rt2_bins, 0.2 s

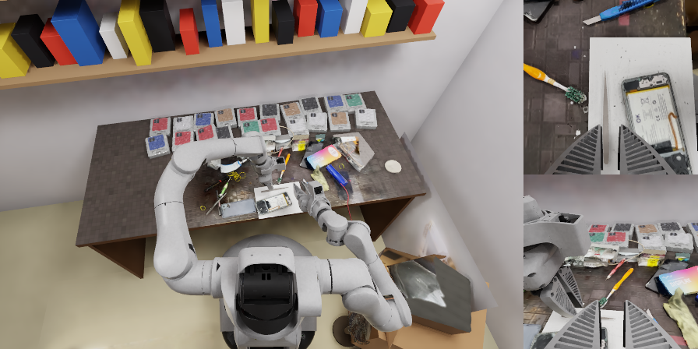R 450 -142 182, 81 26 -53, 27 -96 -7, 28. L 518 -26 53, 3 -19 -98, -99 -15 0, 20. Camera -174 -2 1274, 53 1 -85, -1 -100 -2

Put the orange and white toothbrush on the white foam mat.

0 132 155 129 141 130 150 193 125 136 130 131 128 128 208
